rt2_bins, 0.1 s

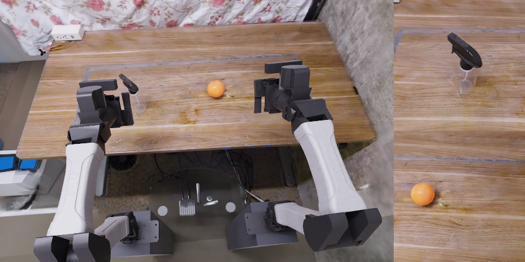R 337 -236 237, 76 2 -65, 4 -100 1, 73. L 342 253 210, 79 -1 -61, -1 -100 1, 73. Camera -82 22 873, 47 -3 -88, -7 -100 0

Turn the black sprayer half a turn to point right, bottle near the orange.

0 130 134 128 127 130 132 2 130 129 121 127 125 125 2
